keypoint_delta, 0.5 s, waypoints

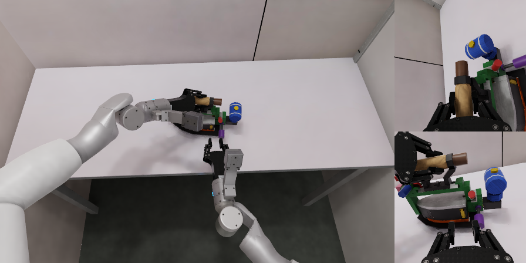R 49 778 373, -9 15 98, 99 15 7, 28. L 9 704 483, 75 45 48, -5 77 -64, 25. Camera 867, -1 88 47, 100 1 0

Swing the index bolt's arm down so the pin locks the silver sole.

R504433546520578482531566472 L500500500501481516499519484
